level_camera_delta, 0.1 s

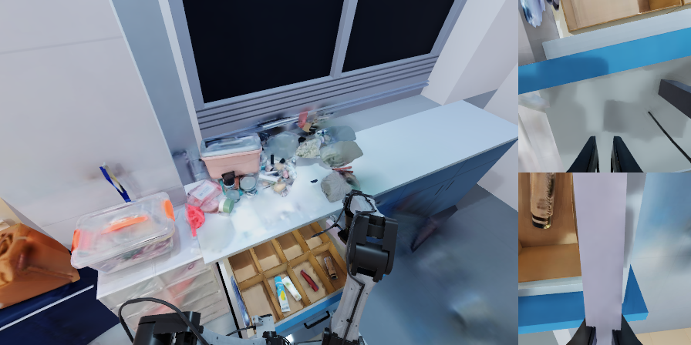R 347 854 425, 22 96 -20, 90 -11 43, 9. L 8 879 102, -1 98 21, 98 -4 20, 11. Camera 886, -2 71 70, 100 2 0

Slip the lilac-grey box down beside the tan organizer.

R499506499500500500491 L487505503503500506499
